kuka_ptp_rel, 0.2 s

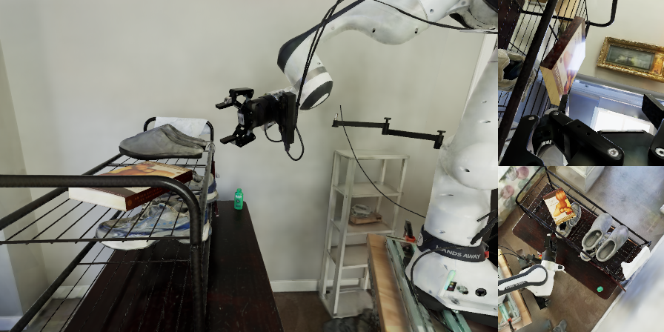R joints -12 -11 8 -138 95 120 -44, 569 145 441, 50 82 -26, -1 30 95, 88. Camera 288 682 510, 33 -90 -27, -93 -36 5

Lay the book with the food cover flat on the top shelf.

PTP_REL {A1 0.06, A2 0.05, A3 0.07, A4 0.06, A5 0.10, A6 0.10, A7 -0.04}
